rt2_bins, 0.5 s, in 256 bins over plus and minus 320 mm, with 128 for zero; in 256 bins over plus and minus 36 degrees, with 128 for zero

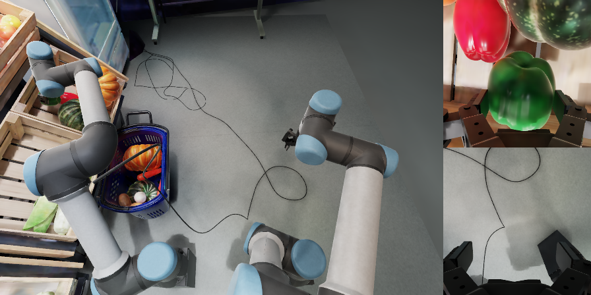R 334 -249 630, 3 -2 -100, -66 -75 -1, 85. L 679 827 613, 10 50 -86, -99 -3 -13, 64. Camera -96 24 1362, 54 1 -84, -1 -100 -2

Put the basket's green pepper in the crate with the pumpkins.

0 128 128 128 128 128 128 0 128 128 128 128 128 128 180
